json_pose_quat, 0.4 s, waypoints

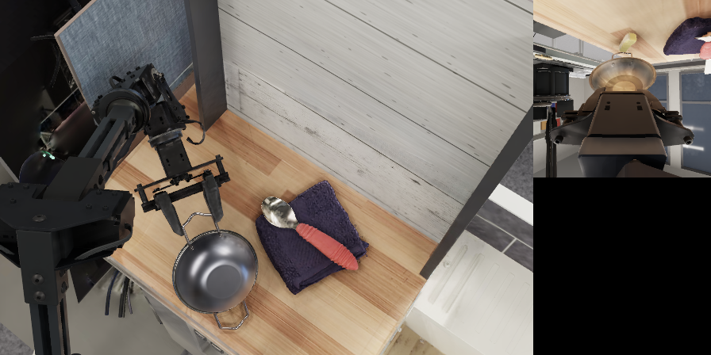R 275 89 90, -46 -79 -41, 86 -51 1, 37. Camera 99 -137 762, 35 26 -90, 60 -80 0
{"arm": {"position": [0.275, 0.089, 0.090], "rotation": [0.273, 0.732, 0.412, -0.470], "gripper": 0.037}}

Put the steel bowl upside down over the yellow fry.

{"arm": {"position": [0.284, 0.105, 0.048], "rotation": [0.273, 0.730, 0.420, -0.464], "gripper": 0.000}}
